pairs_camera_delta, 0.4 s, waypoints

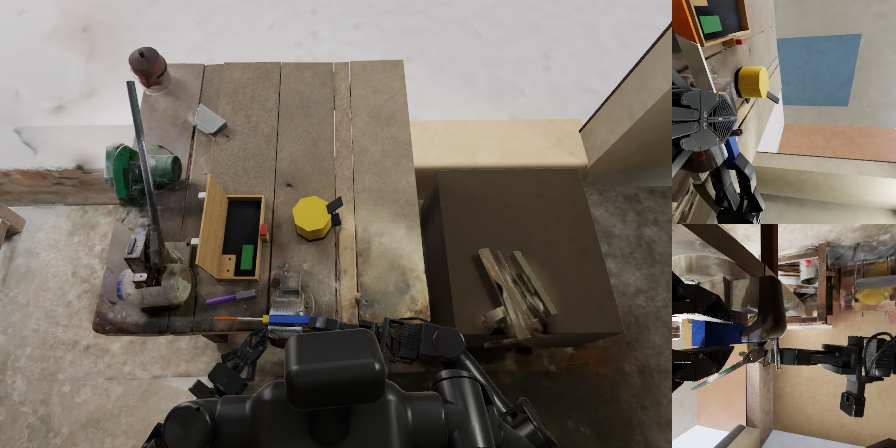R -56 258 1107, -98 -19 9, 0 -42 -91, 28. L -177 269 1059, 56 -72 40, 83 50 -26, 0. Camera 1265, 0 -41 -91

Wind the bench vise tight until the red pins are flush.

R: position x=+0 y=+0 z=+0 rotation rx=+0.0 ry=-0.2 rz=+0.0 grip=-28 | L: position x=+64 y=-2 z=-11 rotation rx=+3.0 ry=+1.0 rz=+2.9
